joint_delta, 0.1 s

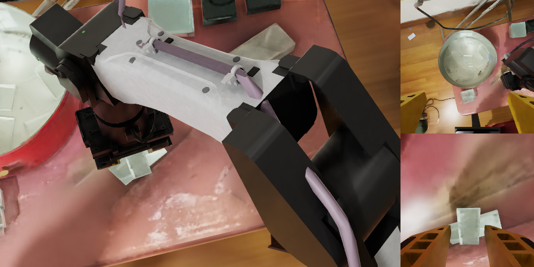R joints 48 126 97 -61 0 28, 277 85 21, 0 0 -100, 34 -94 0, 37. L joints 12 77 98 -84 6 11, 274 271 308, 47 0 -88, 0 -100 0, 94. Camera 0 0 701, 40 -1 -91, 0 -100 1

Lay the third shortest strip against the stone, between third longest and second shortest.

R502501486508505492501
